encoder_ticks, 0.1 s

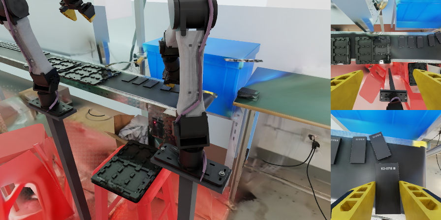R joints 40 101 59 -17 16 25, 348 -85 64, 56 9 -82, 17 -99 0, 43. L joints 13 77 97 -83 5 10, 271 359 310, 46 2 -89, 3 -100 0, 94. Camera -407 -476 439, 74 45 -50, 52 -86 0
2498,3200,2718,1857,2235,2333,43,2201,2923,3149,1100,2105,2164,94

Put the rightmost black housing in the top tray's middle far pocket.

2566,3135,2711,1764,2274,2410,30,2201,2923,3149,1100,2105,2164,94
